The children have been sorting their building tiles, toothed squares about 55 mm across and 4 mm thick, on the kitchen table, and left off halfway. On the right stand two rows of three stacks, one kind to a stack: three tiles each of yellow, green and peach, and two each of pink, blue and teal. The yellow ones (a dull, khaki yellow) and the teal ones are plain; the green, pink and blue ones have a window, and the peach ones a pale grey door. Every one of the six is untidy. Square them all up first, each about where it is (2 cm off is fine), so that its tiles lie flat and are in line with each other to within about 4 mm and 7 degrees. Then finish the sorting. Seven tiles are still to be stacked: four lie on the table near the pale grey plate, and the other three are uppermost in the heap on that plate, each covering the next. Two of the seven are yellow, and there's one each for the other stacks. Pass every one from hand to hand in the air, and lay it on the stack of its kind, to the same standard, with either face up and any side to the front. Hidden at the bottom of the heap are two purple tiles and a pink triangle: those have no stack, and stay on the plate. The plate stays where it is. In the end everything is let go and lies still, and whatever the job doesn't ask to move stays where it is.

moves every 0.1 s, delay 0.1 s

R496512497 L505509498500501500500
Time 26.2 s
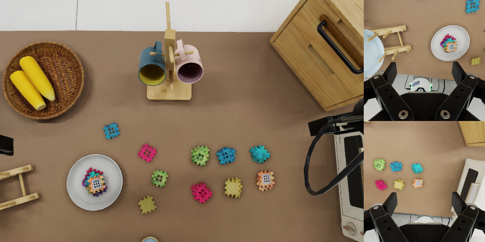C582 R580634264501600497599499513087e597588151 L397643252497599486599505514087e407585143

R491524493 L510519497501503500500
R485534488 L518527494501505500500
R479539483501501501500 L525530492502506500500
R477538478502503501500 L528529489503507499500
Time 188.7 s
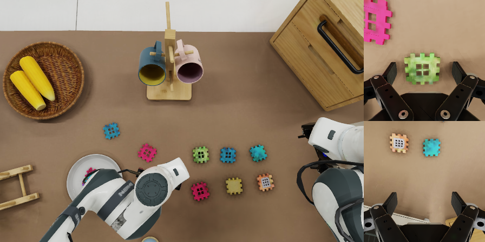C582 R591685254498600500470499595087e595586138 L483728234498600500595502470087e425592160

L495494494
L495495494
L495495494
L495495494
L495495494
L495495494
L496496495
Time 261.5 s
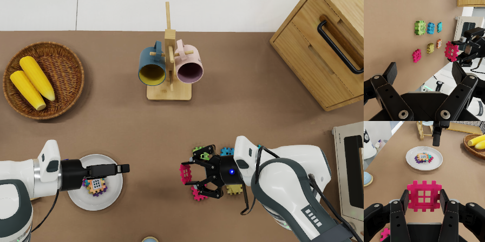C582 R503686238418556491484492598053e591588147 L462682242580559507558419510087e410583134

R520536473502499473490 L464526482495494527500
R519536474502499473490 L465528482495494527500
R519536475502499473490 L466528483496494527500
R519537477502499473490 L467530484496494527500
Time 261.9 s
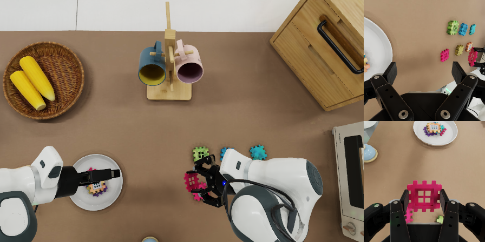C582 R508696232436576492479493598053e590587142 L450691238561579506578439515087e412583128

R518538478503499473490 L467531484496493527500
R517539480503500473490 L468533485496493526500
R516539481503500473490 L469534485497494526500
R514539483503500474490 L472534487497494526500
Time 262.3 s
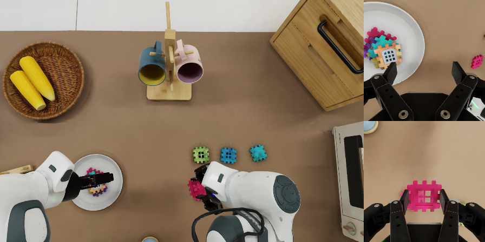C582 R512706226459591495474494596053e588587140 L440701234537593504591463520087e414583126

R511538486503500477490 L476533489497494524500
R507533490502501482490 L483527492498495518500
R505530493501501484490 L488525496498495516500
R504527496501501485490 L491523498498496515500
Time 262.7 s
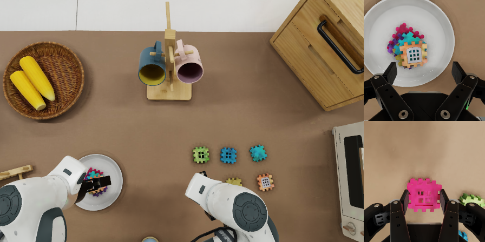C582 R516714222482598499471496596053e587587142 L433709230514599501596486523087e417584127

R503523497500501486490 L494522500498496515500
R499519498500502489490 L497518501499496511500
R498516499499502493490 L500515503500497506500
R500514499498502496490 L501513504501497503500
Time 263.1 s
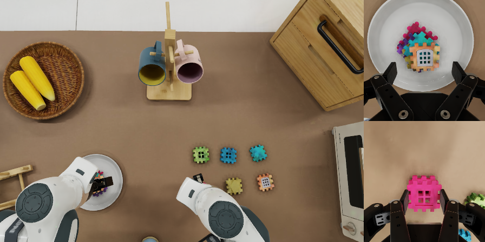C582 R517720221495600502469496595053e586589147 L430714228499600499597501525087e417584130

R501513499497503497490 L501513504
R501512500497503498490 L501512503
R501512500498503498490 L502512502
R501512501498502498490 L502512502
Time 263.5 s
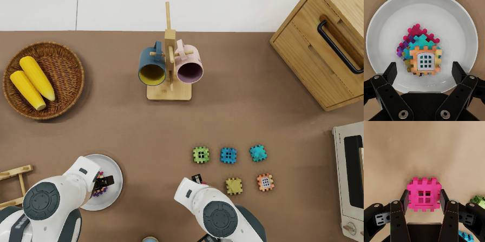C582 R517722221496600501469497595053e586589149 L430717229497600499597503526087e417584133

R501510501498502499490 L502509502
R501509502 L502507501
R501507502 L502505501
R501506502 L502504501
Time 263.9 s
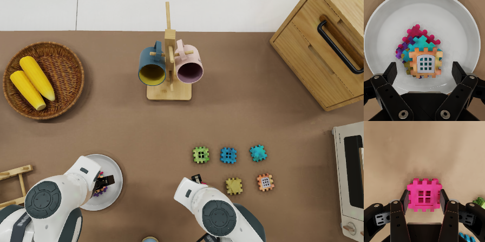C582 R517723220497600501469498595053e586590150 L430719229497600499597503526087e417584134

R501506502 L502504501
R501506502 L502504501
R501506502 L502504501
R501506502 L501503501
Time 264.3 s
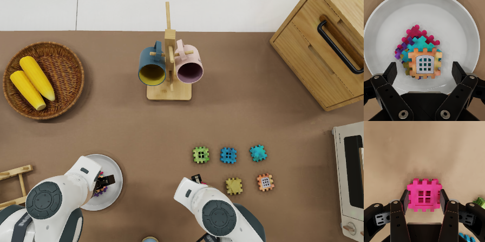C582 R517723220497600501469498595053e586590151 L430719229497600500596503527087e417584135

R501506502
R501506502
R502504502
R501502502
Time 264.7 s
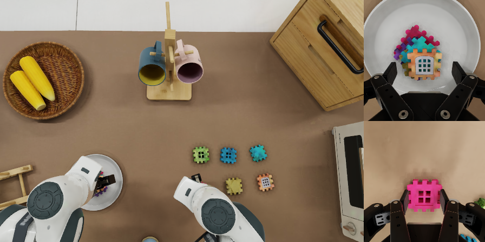C582 R516724220497600500470499596053e586590152 L430720229497600500596503528087e417584135

R502501501
R502500501
R502500501
R502500501
R502500501
R502500500
R502500500
R502499500
R502499500
R502499500
R502500500
R502500500
R502500500
hold
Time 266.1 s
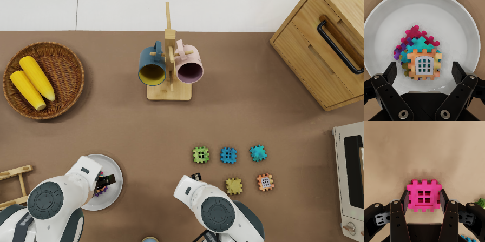C582 R517725221497600500471499596053e586590153 L430720229497600500596503528087e417584135

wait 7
R501500499500500499523 L501500500500500500460
R501500499500500499523 L501500500500500500460
R500499499500500500523 L500500500500500500460
R500499499500500500512 L500500500500500499472
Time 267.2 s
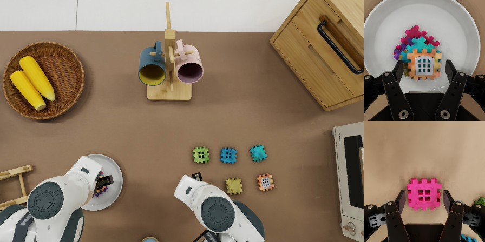C582 R517725221497600500471499596070e586590153 L430720229497600500596503528062e417584135

L500500500500500499488
L500500499499500500491
L500500499499500500491
L500500499499500500491
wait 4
R499492499499500502512 L502491500500500497490
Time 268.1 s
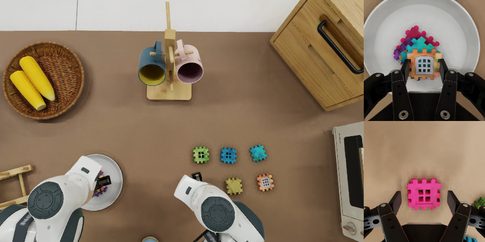C582 R517725221497600500471499596076e586590153 L430720229497600500596503528051e417584135

R499485500499501504512 L503483500500501495490
R497473502498501512510 L509470502502502487490
R497464505497501518500 L513459502503504480490
R498458509497500522500 L519453503505505476490
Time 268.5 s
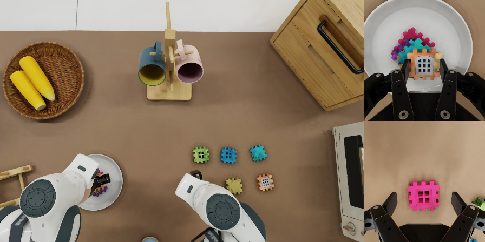C582 R515721221490599497474500597087e586589150 L432717231504600500596496529051e416584134

R500458510498500524500 L524450503506505474490
R499460511498500524500 L530452503506506474490
R498461512499501524500 L534454504506506473490
R496463514498501525500 L537457506507506472490
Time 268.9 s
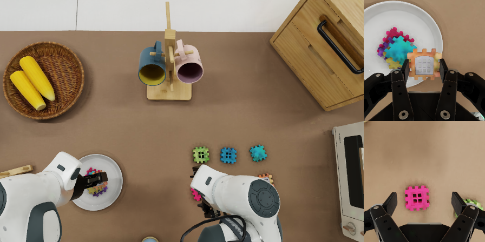C582 R512709224465594493478499597087e588587143 L438705234528596504592472526051e415584128

R494462516498501525500 L538459508507506472490
R491462519498501526500 L539461509507506471490
R489462522498501527500 L539462510507506471490
R488463523498501527500 L540463511507506471490
